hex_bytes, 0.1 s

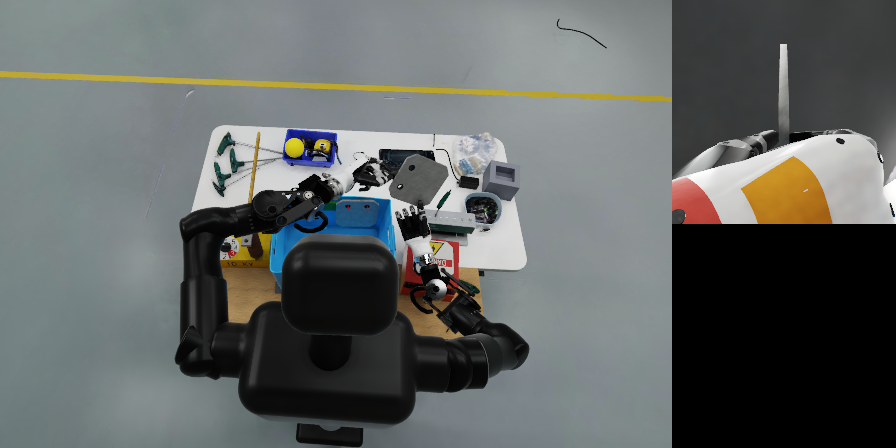R 241 934 618, 9 -90 43, -17 41 90, 7, tips -40 134 182, -45 166 202, -47 126 145, -65 132 133, -87 137 128. L 154 852 643, 100 -7 3, -2 24 97, 17, tips 36 110 196, 39 164 208, 41 119 149, 61 124 139, 84 127 136. Camera 1284, 1 87 50, 100 -2 0

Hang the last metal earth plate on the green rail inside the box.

7E680482C8227F5806FFF800800800800800800800800800800800800800800800800800800800800800C14800800800800800800800800800800800800800800800
